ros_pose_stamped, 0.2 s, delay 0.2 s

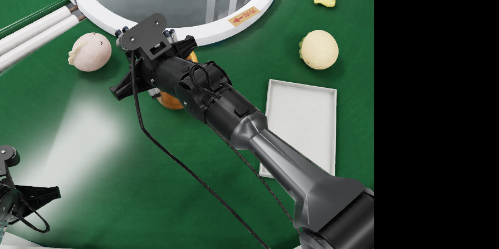R 456 68 222, 65 50 -57, -63 77 -4, 22. L 227 286 76, 23 12 -97, -30 95 5, 9. Camera 7 -9 850, 45 -1 -89, 0 -100 2
right_pose: {position: {x: 0.4564, y: 0.0682, z: 0.2219}, orientation: {x: -0.309, y: 0.831, z: 0.138, w: 0.441}}
right_gripper: {position: 0.0216}
left_pose: {position: {x: 0.2268, y: 0.2862, z: 0.0758}, orientation: {x: -0.145, y: 0.981, z: 0.043, w: 0.123}}
left_gripper: {position: 0.0089}

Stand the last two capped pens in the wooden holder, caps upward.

right_pose: {position: {x: 0.4821, y: 0.0544, z: 0.2597}, orientation: {x: -0.334, y: 0.742, z: 0.112, w: 0.570}}
right_gripper: {position: 0.0175}
left_pose: {position: {x: 0.2266, y: 0.2863, z: 0.0758}, orientation: {x: -0.145, y: 0.981, z: 0.044, w: 0.123}}
left_gripper: {position: 0.0090}
